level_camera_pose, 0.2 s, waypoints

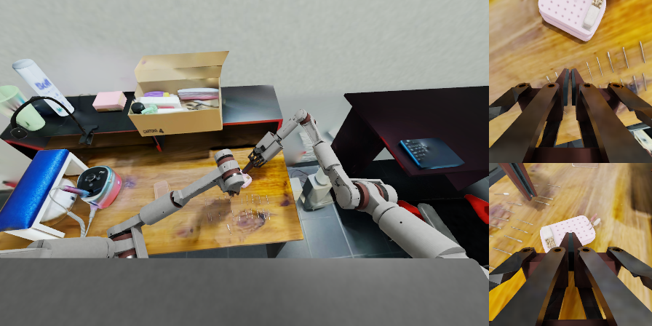R 10 722 470, -63 71 -31, -44 -1 90, 0. L -45 711 356, 2 98 18, 95 4 -30, 4. Base. Head 0 55. Camera 765, 1 82 58, 100 -1 0
R502681368437571469456499590000 L489678339502598518595504470004 B500500500 E500500

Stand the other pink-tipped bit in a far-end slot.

R503681367437571469455500589000 L488677339502597525596505472003 E500499
